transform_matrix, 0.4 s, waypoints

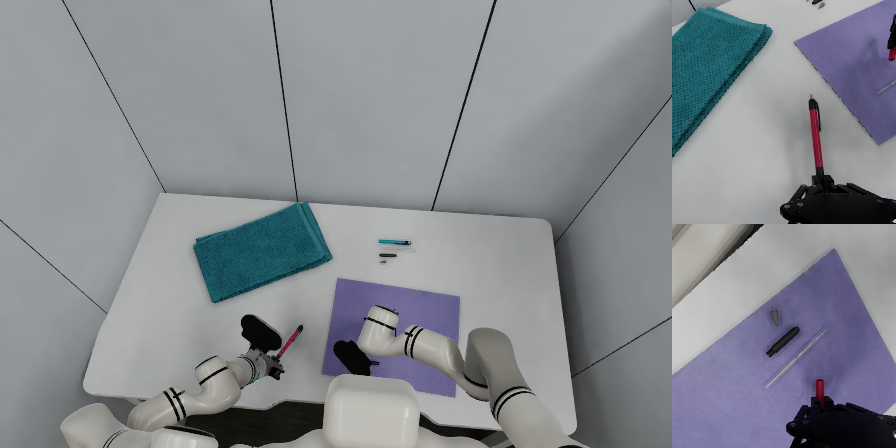R 369 -36 40, 30 -5 -95, 68 71 18, 9. L 272 216 59, 36 -17 -92, -54 -84 -6, 9. Camera -44 44 1316, 48 3 -87, 5 -100 -1
right matrix: -0.668 0.679 0.304 0.369 0.701 0.712 -0.048 -0.036 -0.249 0.181 -0.951 0.040; gripper: 0.009
left matrix: 0.761 -0.539 0.362 0.272 -0.516 -0.840 -0.168 0.216 0.394 -0.059 -0.917 0.059; gripper: 0.009

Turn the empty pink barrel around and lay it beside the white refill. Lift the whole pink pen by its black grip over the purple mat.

right matrix: -0.053 0.952 0.302 0.368 0.997 0.069 -0.043 -0.035 -0.062 0.298 -0.952 0.038; gripper: 0.000
left matrix: 0.704 -0.606 0.371 0.275 -0.580 -0.791 -0.192 0.203 0.410 -0.080 -0.908 0.064; gripper: 0.000
